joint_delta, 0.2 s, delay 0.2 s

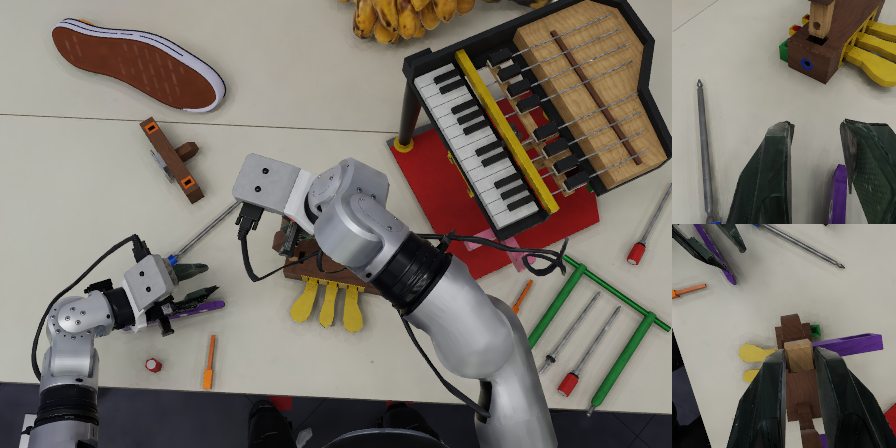R joints -126 -10 79 53 61 68 55, 328 86 202, 15 41 -90, 95 -33 0, 15. L joints -21 70 -22 23 -48 -9 -67, 294 204 71, 40 -81 -43, -90 -43 -3, 26. Camera 87 38 933, 31 0 -95, -2 -100 0

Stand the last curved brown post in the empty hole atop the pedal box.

R505494503494498501496485 L500500500500500500500499
